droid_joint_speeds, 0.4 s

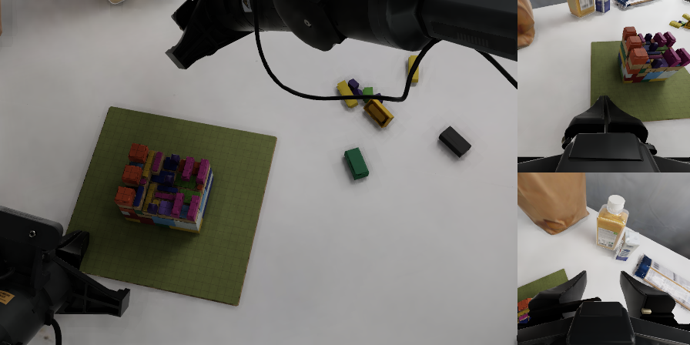R joints 44 112 -69 -4 8 -3, 448 -54 121, 62 33 -71, 54 -84 9, 57. L joints -32 103 -15 1 -43 2, 271 132 13, 62 -39 -68, -54 -84 0, 0. Camera 8 -3 688, 39 -9 -92, -27 -96 -2

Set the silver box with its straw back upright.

[-0.17, 0.17, -0.03, -0.21, -0.45, 0.29, 0.42, 0.00, 0.00, 0.00, 0.00, 0.00, 0.00, 1.00]
